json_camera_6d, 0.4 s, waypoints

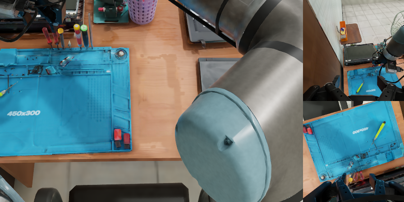R -247 -173 809, -4 40 92, -97 -25 7, 58. L -417 -186 487, 0 -15 99, 99 11 2, 88. Camera 835, 4 -43 -90
{"right": {"position": [-0.247, -0.173, 0.809], "rotation": [-0.252, 0.883, -0.395, -0.967, -0.245, 0.070], "gripper": 0.058}, "left": {"position": [-0.417, -0.186, 0.487], "rotation": [0.108, -0.983, -0.147, 0.994, 0.106, 0.021], "gripper": 0.088}}

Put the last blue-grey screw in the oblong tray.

{"right": {"position": [-0.223, -0.180, 0.798], "rotation": [-0.229, 0.875, -0.427, -0.973, -0.222, 0.067], "gripper": 0.088}, "left": {"position": [-0.417, -0.186, 0.487], "rotation": [0.108, -0.983, -0.147, 0.994, 0.106, 0.021], "gripper": 0.088}}
